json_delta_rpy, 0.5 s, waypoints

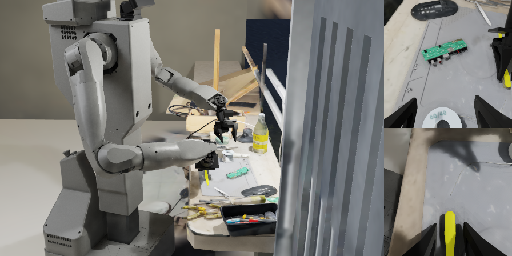R 403 75 18, -28 66 -70, 92 39 0, 29. L 471 207 114, 43 -68 -59, -84 -54 1, 61. Camera 977 -1649 872, -33 88 -34, 94 35 0

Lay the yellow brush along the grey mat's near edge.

{"right": {"position": {"x": 16.1, "y": -44.4, "z": 64.7}, "rotation": {"roll": 0.2, "pitch": -0.1, "yaw": 0.3}, "grip": 0.33}, "left": {"position": {"x": -0.2, "y": -0.1, "z": -0.2}, "grip": 0.69}}
